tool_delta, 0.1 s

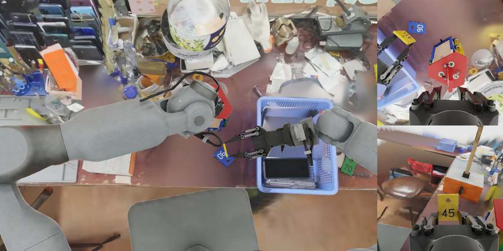R 119 1069 198, -88 46 -14, -24 -18 95, 39. L 63 961 315, 20 92 33, -84 -1 55, 33. Camera 1228, 0 97 25, 100 0 0

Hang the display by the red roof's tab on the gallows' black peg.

R495496494497505505490 L481504514502501500499
